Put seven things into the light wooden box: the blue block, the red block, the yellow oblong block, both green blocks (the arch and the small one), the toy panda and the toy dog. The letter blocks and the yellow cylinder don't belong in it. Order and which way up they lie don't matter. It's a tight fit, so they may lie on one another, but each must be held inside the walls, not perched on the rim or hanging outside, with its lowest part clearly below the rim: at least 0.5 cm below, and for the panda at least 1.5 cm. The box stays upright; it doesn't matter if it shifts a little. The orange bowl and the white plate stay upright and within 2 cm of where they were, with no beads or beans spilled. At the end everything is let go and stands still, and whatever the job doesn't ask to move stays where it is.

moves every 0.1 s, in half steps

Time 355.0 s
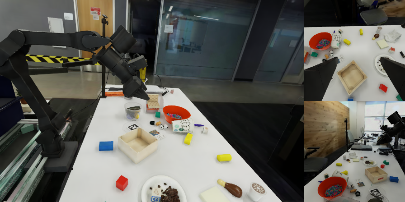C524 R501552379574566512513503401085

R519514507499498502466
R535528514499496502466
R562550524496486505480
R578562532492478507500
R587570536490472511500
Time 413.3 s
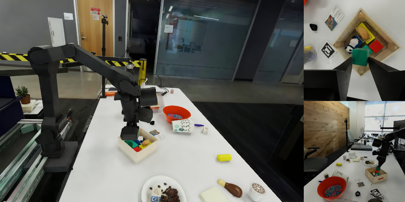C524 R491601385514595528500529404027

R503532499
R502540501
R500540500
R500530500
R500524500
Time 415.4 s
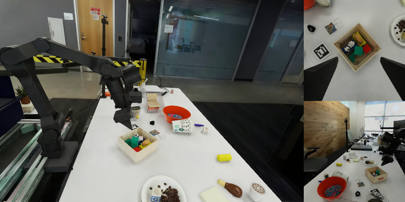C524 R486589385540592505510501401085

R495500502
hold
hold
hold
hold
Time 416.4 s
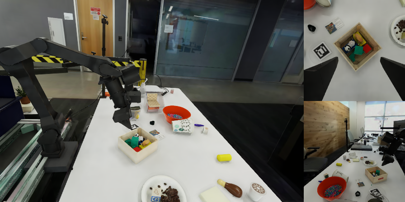C524 R486589385540592504510500401085

hold
hold
hold
hold
hold
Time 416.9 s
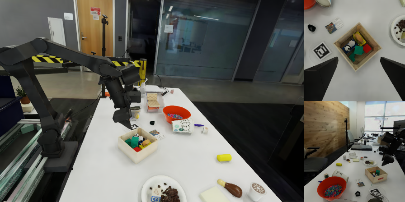C524 R486589385540592504510500401085

done
